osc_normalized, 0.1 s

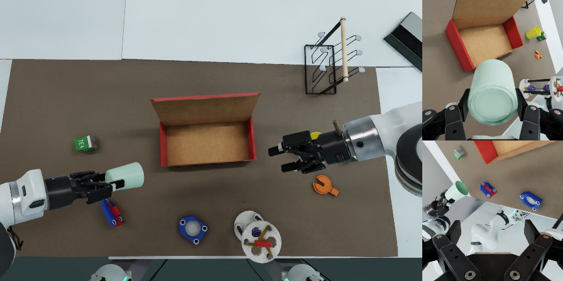R 487 -170 331, -22 80 -55, -43 -59 -68, 88. L 434 264 265, 20 -69 -69, -33 -71 62, 63. Camera 458 11 882, 15 -2 -99, 1 -100 2

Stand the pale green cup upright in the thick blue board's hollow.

[-0.017, 0.048, 0.010, 0.061, 0.035, -0.024, -1.00, 0.006, -0.084, 0.036, -0.060, -0.028, -0.024, 0.49]
